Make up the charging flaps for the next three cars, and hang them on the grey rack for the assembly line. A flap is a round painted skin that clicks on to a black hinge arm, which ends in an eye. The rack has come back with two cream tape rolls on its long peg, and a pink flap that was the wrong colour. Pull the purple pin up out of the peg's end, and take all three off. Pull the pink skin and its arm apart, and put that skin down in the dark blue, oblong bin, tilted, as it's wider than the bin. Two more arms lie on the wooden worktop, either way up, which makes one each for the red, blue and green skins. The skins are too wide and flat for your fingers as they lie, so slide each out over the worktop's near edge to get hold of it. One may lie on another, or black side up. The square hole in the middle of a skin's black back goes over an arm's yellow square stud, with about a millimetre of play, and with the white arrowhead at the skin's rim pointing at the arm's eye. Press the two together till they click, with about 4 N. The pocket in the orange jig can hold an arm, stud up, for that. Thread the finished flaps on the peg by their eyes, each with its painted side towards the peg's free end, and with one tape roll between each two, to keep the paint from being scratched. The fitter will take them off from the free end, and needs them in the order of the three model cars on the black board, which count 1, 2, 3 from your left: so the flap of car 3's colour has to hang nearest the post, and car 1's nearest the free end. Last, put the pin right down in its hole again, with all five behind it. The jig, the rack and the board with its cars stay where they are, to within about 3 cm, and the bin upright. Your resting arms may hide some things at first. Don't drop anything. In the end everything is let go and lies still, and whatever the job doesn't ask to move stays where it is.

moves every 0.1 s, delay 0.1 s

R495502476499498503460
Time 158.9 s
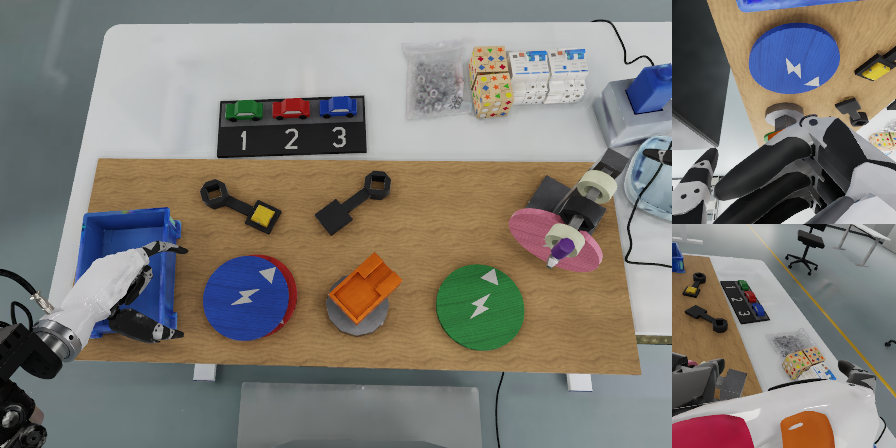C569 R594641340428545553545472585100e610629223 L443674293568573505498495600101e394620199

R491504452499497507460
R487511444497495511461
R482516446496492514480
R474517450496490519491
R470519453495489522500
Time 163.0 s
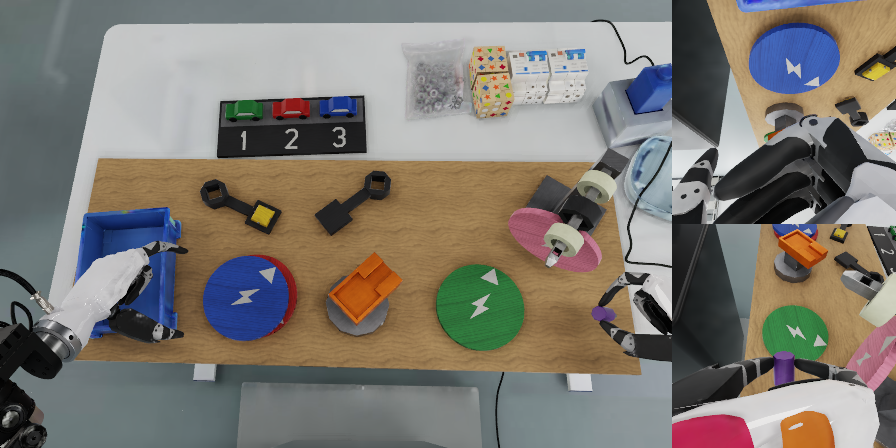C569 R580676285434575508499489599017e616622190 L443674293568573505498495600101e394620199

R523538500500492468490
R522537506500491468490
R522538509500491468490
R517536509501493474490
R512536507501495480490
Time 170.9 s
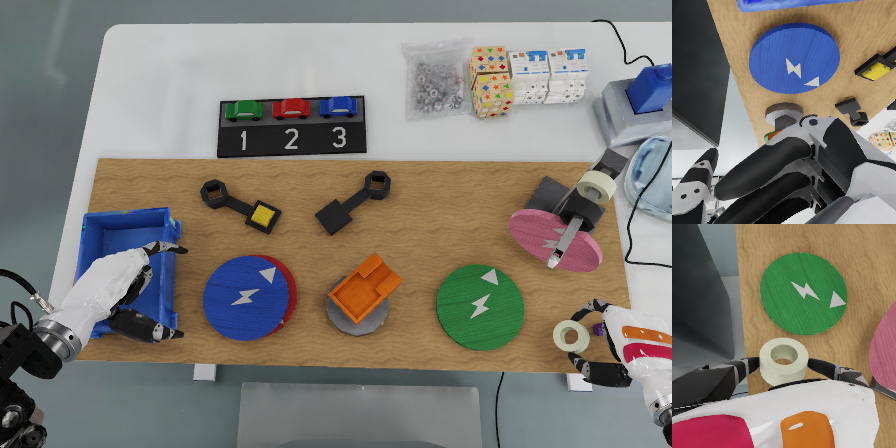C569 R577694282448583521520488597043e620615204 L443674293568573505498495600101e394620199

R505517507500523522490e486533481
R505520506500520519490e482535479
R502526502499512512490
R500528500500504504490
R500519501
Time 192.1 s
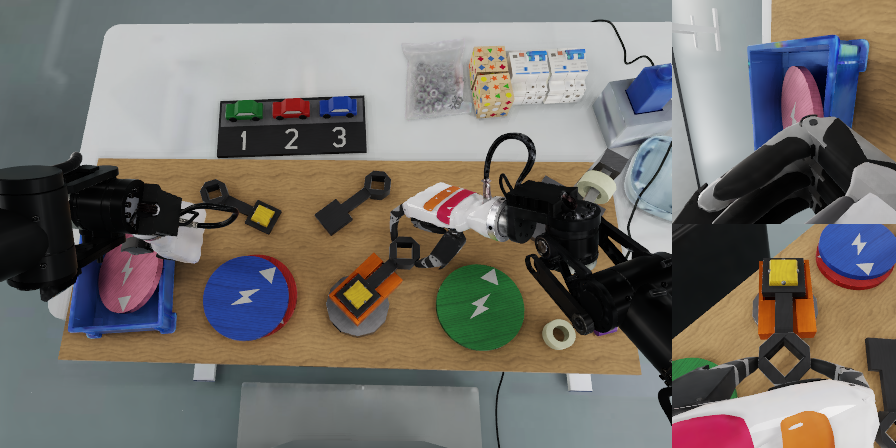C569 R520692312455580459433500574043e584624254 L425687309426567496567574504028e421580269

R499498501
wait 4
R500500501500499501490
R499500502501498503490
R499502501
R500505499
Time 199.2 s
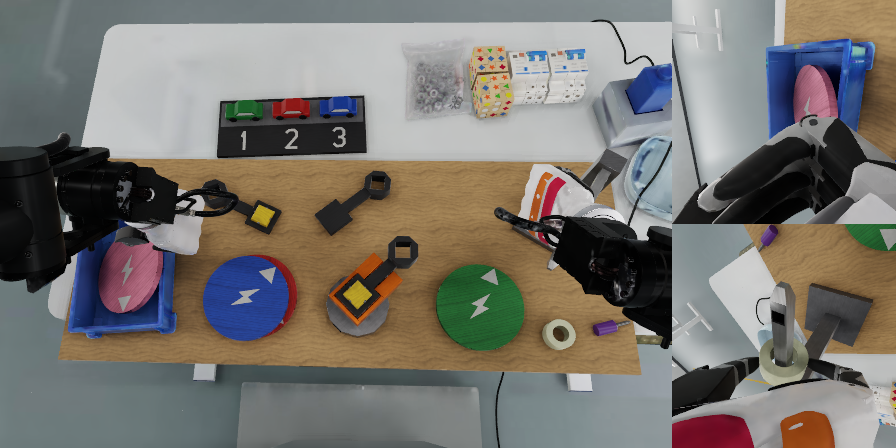C569 R571664312564575518428550549042e601581249 L427677310426567496567574504028e423572268

R482500475
R481500474
R481500474
R481500474
R481501474
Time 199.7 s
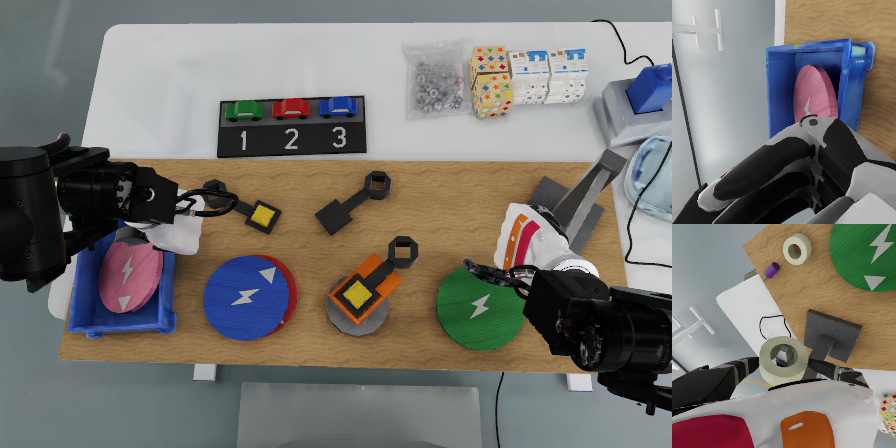C569 R562664299564575517429550549042e602583249 L427677310426567496567574504028e423572268

R489502470500500502490e499501501
R497503465499502503490e505499495
R510509470499511512490
R517517475499519522490
R524522476498524526490
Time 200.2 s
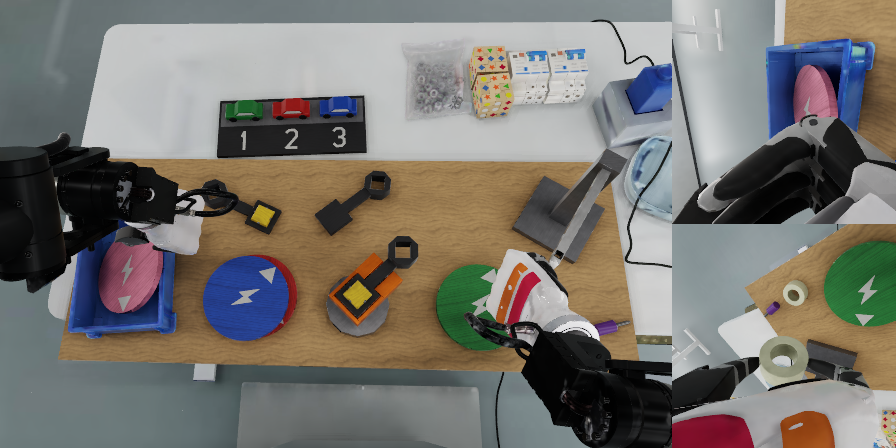C569 R560667284554583511428540556042e606585245 L427677310426567496567574504028e423572268

R524522477498525526490
R526523481498525526490
R526523484497525526490
R527524492497525526490
R526524499498525526490e509507475
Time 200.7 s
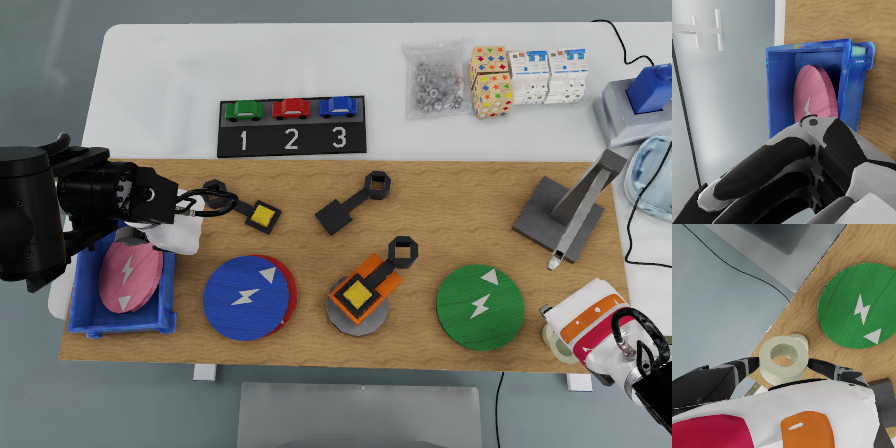C569 R569678276507600495446508584042e620589224 L427677310426567496567574504028e423572268

R526524508498525526490e505512486
R525525514497525526490
R523524526498524526490
R520524533498523527490
R520524538499523527490
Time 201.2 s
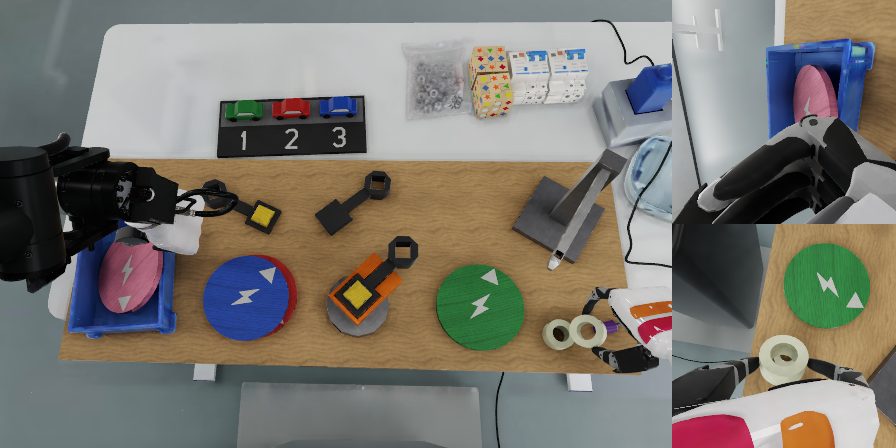C569 R581689284456590500489494599042e621596219 L427677310426567496567574504028e423572268

R519524539499524526490
R515527534499520523490
R512529529499517520490
R505530515499509511490
R499530504499502504490
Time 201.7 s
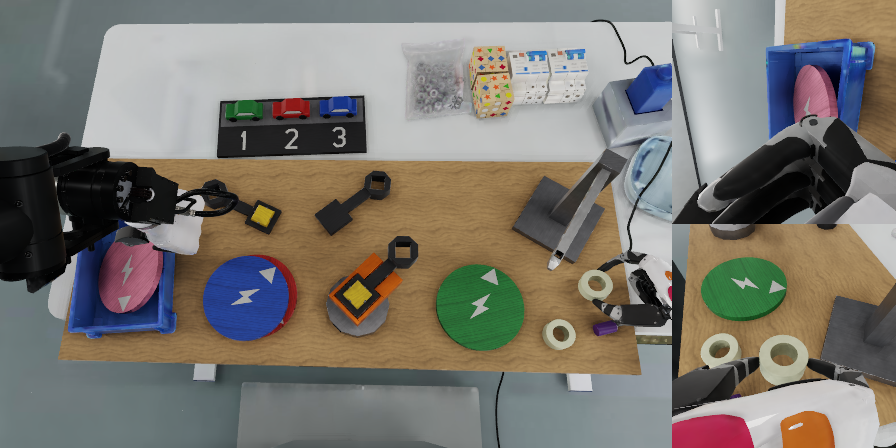C569 R591701302428566521527498596042e616614225 L427677310426567496567574504028e423572268

R496522500
R496513501
R497505501500501500528
R498502501500501500528
R498500501500500501523
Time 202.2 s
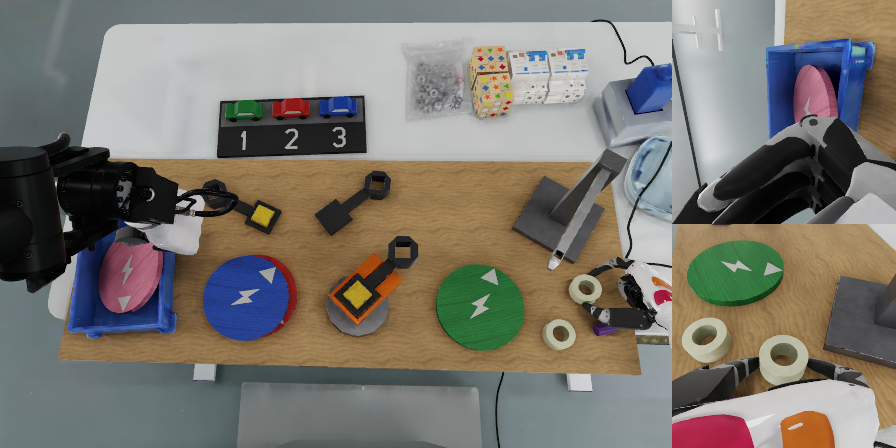C569 R591709302427565521528500596048e612622227 L427677310426567496567574504028e423572268

R499500501500500501506
R498500501
R498500501
hold
hold
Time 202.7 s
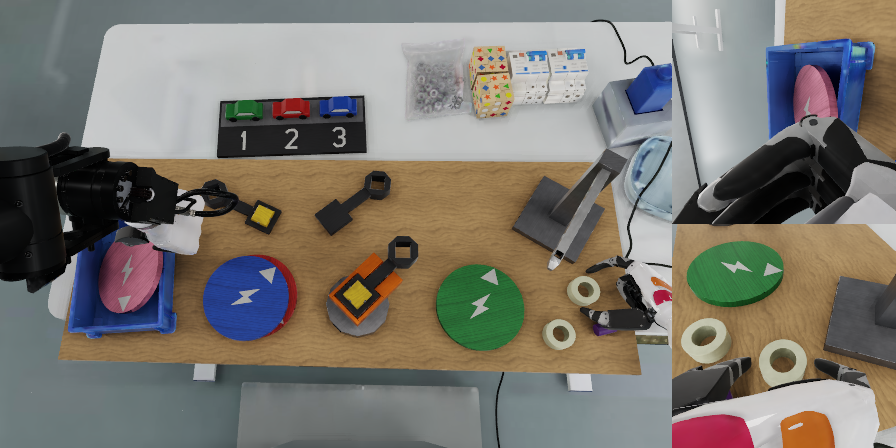C569 R591709302427565521528500596057e612622227 L427677310426567496567574504028e422572267

hold
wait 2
R505492499 L513512504503494487516
R509484498 L526524507506489473516
R514479498 L524531506507486469523
R514480498 L521533503506485470517
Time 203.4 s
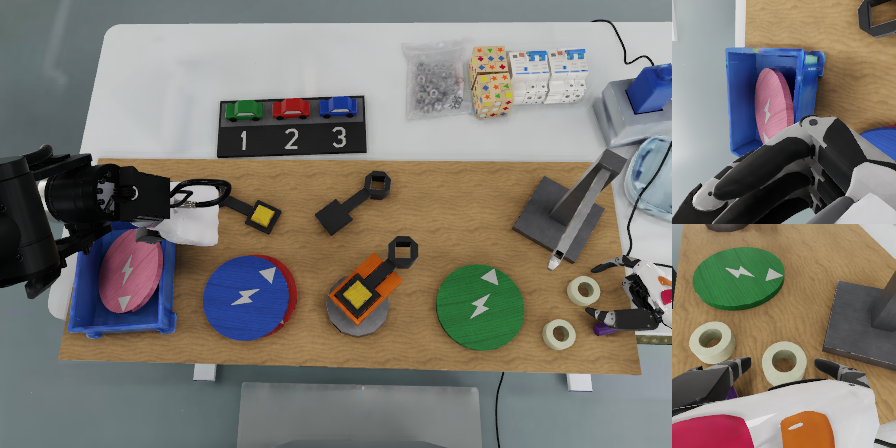C569 R592706301426564521528500596057e614620226 L436682313446584496583554514043e418578266

R509488499 L522534503506485470523
R504495500 L521535502506486470517
L515541499504489477515
L510546496502492484510
L506531494500496492507e502536493
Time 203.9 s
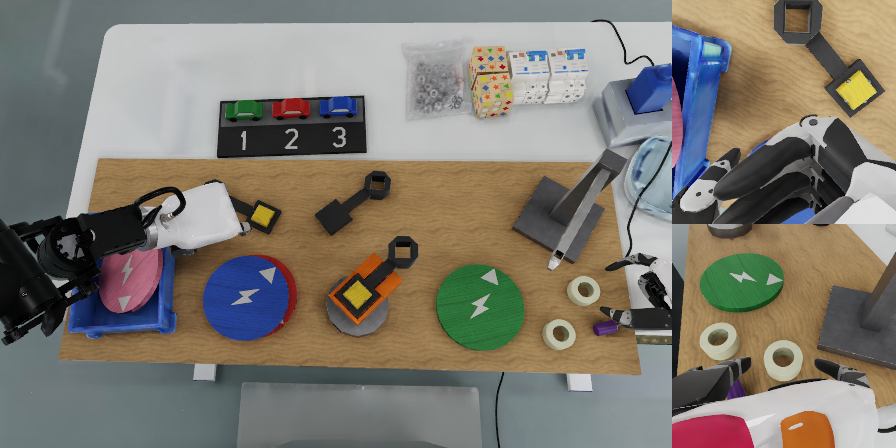C569 R595702301427564521528500596057e616616224 L449697317495600501592504538071e411597262

L501515493e499516494
L496506496
L496502498
L498501499
L498501499
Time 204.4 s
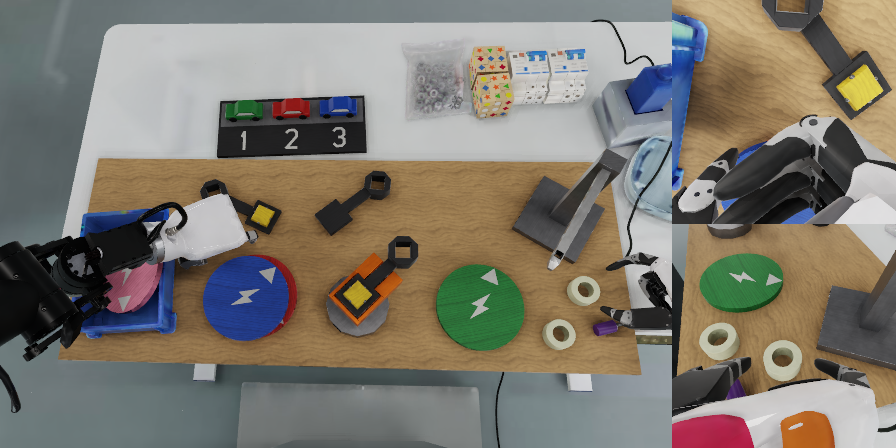C569 R595701301427564521528500596057e616616224 L450703316500600501592500540073e411605261

hold
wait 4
L500509501
L499519502
L501522500
L502520499
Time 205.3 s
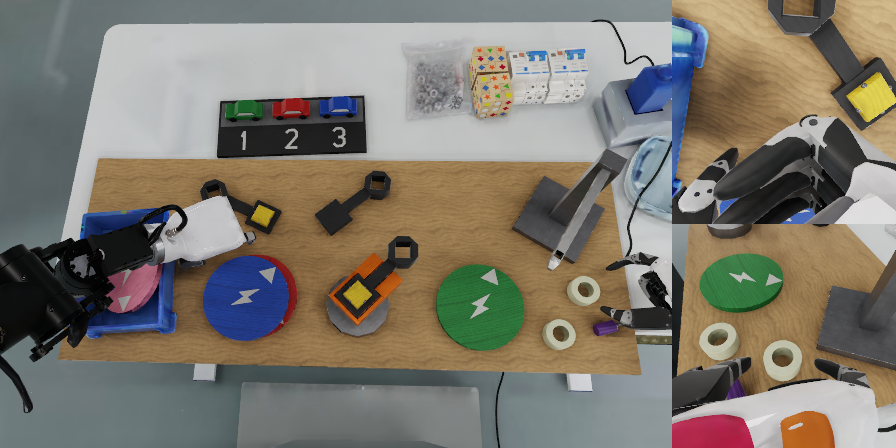C569 R595701301427564521528500596057e616616224 L449707316499600501592500540073e413609261

L503513500
L503508499
L503504500e500510495
L501504500e499510494
L497506497
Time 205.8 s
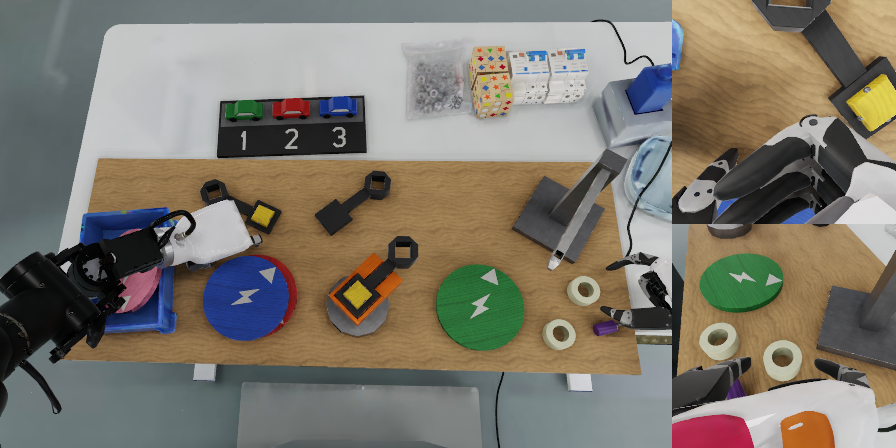C569 R595701301427564521528500596057e616616224 L450712317500600501592499540073e416615260

L499503498
hold
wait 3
L500503499
L500504499
L500504499
